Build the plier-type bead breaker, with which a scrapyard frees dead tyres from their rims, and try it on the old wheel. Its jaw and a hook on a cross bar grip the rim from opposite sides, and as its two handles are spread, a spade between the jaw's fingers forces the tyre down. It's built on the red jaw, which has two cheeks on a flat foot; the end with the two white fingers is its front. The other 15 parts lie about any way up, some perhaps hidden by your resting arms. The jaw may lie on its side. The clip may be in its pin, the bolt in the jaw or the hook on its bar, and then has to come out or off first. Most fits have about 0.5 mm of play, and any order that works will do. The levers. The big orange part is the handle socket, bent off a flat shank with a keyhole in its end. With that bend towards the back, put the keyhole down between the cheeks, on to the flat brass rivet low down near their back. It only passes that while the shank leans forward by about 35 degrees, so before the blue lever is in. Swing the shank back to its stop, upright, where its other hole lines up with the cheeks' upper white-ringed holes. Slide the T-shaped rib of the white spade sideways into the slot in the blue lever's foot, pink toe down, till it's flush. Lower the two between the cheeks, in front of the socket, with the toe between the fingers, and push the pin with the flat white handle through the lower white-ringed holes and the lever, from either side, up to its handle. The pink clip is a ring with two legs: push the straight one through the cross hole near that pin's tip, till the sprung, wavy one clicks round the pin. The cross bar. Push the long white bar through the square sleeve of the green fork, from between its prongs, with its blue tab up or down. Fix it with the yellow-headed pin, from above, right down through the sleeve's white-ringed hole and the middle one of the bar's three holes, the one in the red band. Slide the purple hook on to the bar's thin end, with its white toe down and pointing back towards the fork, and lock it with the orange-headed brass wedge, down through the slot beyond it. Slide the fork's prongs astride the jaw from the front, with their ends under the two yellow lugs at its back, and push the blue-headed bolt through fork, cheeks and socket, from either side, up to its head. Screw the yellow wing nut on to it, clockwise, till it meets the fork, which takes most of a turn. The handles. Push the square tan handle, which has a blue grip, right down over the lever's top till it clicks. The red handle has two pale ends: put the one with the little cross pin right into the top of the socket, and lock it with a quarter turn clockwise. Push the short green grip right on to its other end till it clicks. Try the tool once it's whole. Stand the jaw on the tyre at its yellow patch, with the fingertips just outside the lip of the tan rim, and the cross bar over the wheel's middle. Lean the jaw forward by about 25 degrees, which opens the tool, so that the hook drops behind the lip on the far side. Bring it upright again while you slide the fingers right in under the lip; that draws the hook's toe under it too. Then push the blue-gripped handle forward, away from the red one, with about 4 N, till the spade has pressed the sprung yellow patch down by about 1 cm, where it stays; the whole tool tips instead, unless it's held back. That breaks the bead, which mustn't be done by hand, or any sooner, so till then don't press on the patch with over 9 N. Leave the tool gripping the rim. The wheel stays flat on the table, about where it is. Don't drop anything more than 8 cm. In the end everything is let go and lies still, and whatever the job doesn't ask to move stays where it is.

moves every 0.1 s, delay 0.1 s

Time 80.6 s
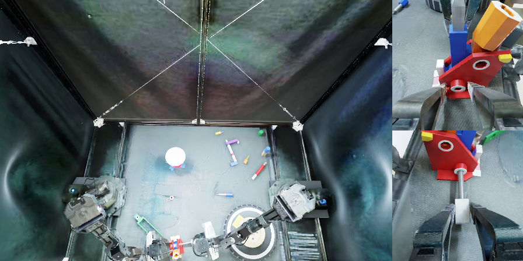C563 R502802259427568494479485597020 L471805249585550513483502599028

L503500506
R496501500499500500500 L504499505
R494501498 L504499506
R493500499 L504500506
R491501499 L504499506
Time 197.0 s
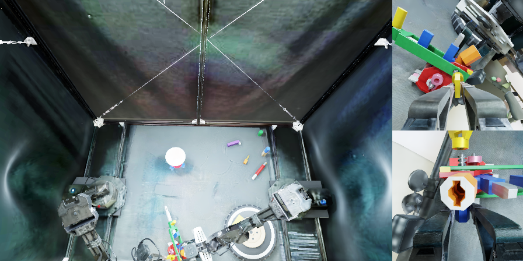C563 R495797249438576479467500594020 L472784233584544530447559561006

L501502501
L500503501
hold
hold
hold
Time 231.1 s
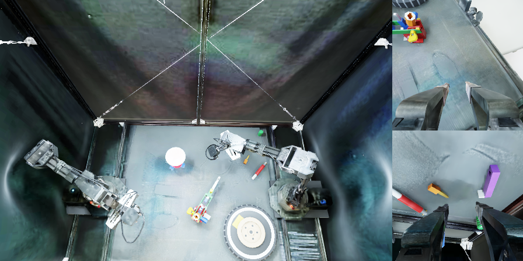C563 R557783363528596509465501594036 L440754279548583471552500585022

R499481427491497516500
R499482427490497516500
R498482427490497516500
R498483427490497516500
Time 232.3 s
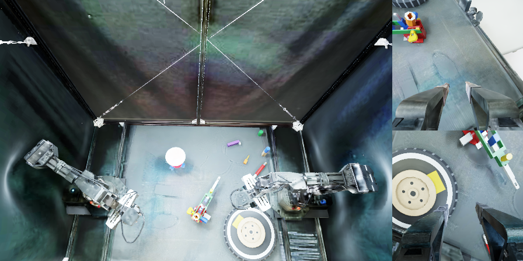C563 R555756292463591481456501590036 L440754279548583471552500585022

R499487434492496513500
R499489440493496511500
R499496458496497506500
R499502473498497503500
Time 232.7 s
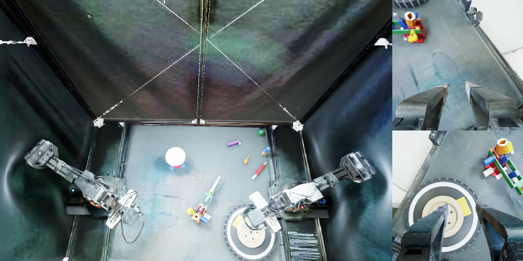C563 R555749273449581471452501588036 L440754279548583471552500585022

R497506487
R497509492
R499510494
R499510494500500497500
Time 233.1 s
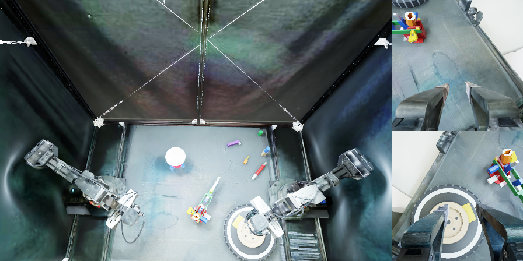C563 R554748271447580470451500587036 L440754279548583471552500585022

R499511494501500497500
R499510495
R500508497
R500504499
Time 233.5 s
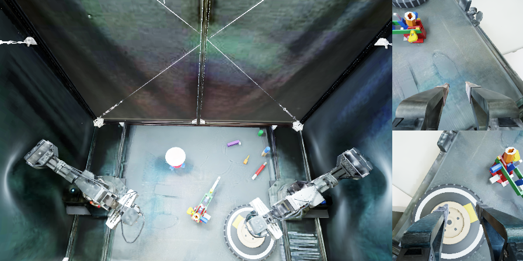C563 R554750270449581471451501587036 L440754279548583471552500585022

hold
hold
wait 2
R500510523503501493500
R500519547506502487500
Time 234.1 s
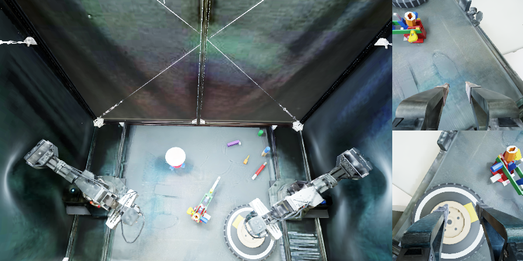C563 R555751270451582471450501586036 L440754279548583471552500585022

R499524567507505483500
R501526569506506482500
R502525567506505482500
R502524566506504482500
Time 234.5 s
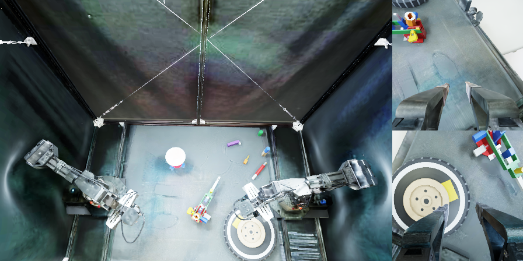C563 R555762297472594483454503589036 L440754279548583471552500585022

R501522567506504483500
R500520567506504484500
R500520568507504484500
R501520568508504484500
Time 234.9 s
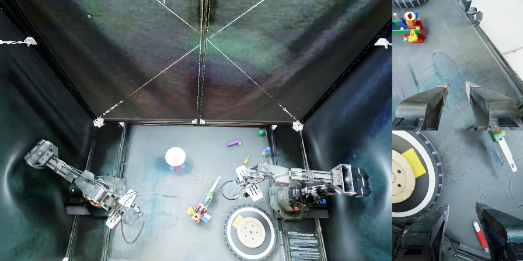C563 R556770317490599490458505591036 L440754279548583471552500585022

R501520569508504483500
R501520570508503483500
R501520571508503483500
R502520571508503484500
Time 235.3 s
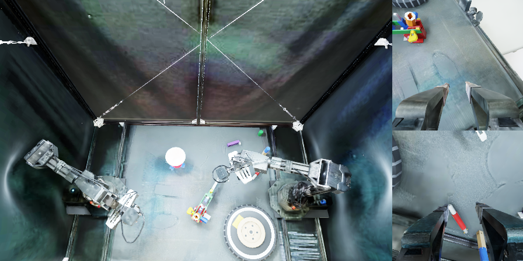C563 R557779340512599499462505592036 L440754279548583471552500585022

R502519571509503484500
R502519571509503484500
R502518570508503484500
R503517571508503484500
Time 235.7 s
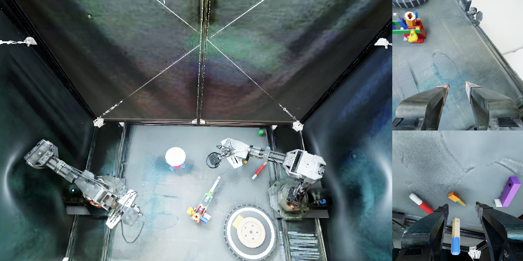C563 R557789363533594508466504594036 L440754279548583471552500585022

R504515566508503485500
R504511559508502487500
R503504540505501492500
R502498525503501496500
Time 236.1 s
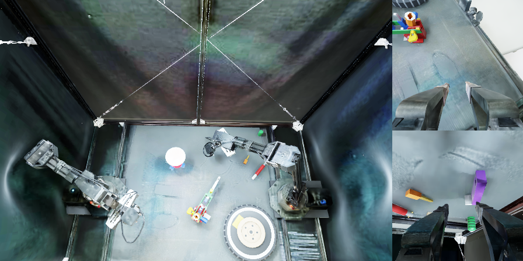C563 R557796381549586514468503595036 L440754279548583471552500585022

R501492514
R501490509
R502489507
R502490507
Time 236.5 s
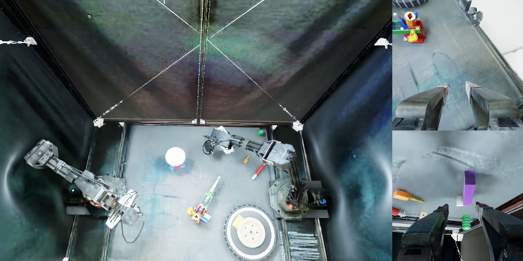C563 R557797383550586514468503595036 L440754279548583471552500585022

R502490507
R502490507
R502491505
R501493503
R499493502
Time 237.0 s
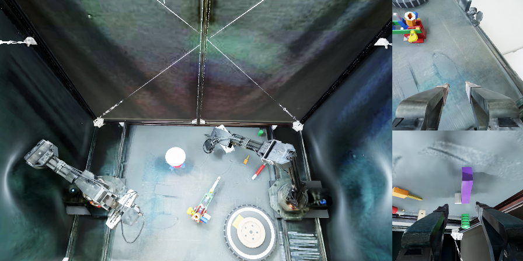C563 R558796384550585514469503595036 L440754279548583471552500585022

R499495502
R499497501
hold
hold
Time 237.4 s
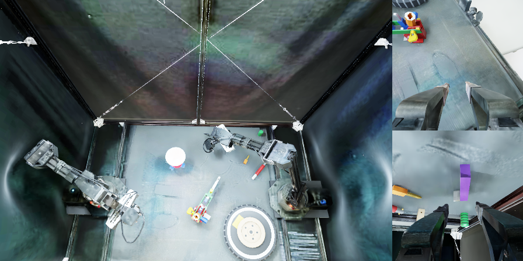C563 R558794384548586514469501595036 L440754279548583471552500585022

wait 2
R499491478498499506500
R499483456495498512500
R498477438493497516500
R496479428492496516500
R497481426491496516500
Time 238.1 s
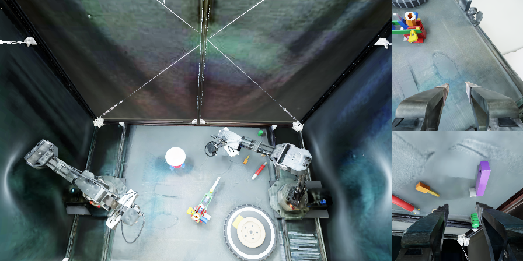C563 R557785369533594511467501594036 L440754279548583471552500585022

R499482427491497516500
R500483427490497516500
R500483427490497516500
R499484426490497515500
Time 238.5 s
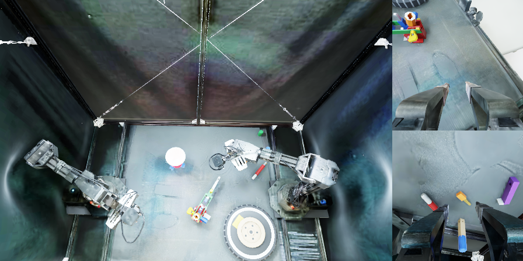C563 R556776345511599503463501593036 L440754279548583471552500585022

R499483427490497515500
R500484427490497515500
R499484427490497515500
R499484428490497515500
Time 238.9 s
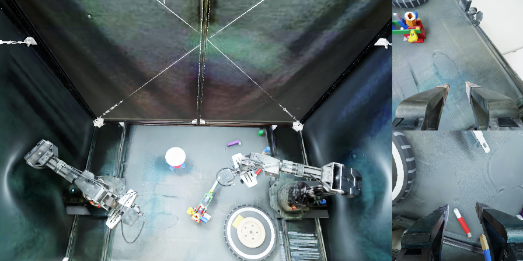C563 R555767322489599494459501591036 L440754279548583471552500585022

R499485428490496515500
R500485428490496514500
R499485428491496514500
R499486429491496514500
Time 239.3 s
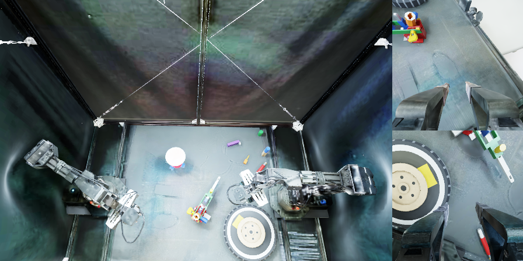C563 R555757295465592482456501590036 L440754279548583471552500585022

R499486430491496514500
R499488436492496512500
R499490441493496511500
R499497459496497507500
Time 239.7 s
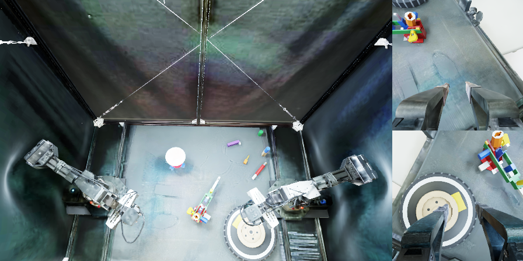C563 R554749276451583473453501588036 L440754279548583471552500585022

R499503473498497503500
R498509488
R499512493501500497500
R499512494501500496500
